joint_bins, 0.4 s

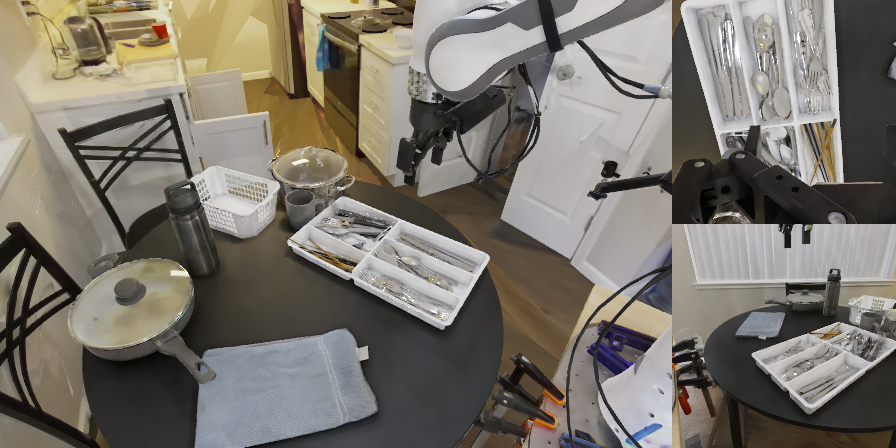R joints -4 -7 0 -129 -4 123 2, 500 -56 370, 1 -7 -100, 6 100 -7, 88. Camera 198 559 785, 51 -58 -63, -76 -65 -1

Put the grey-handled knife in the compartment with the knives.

126 161 125 144 133 146 95 243
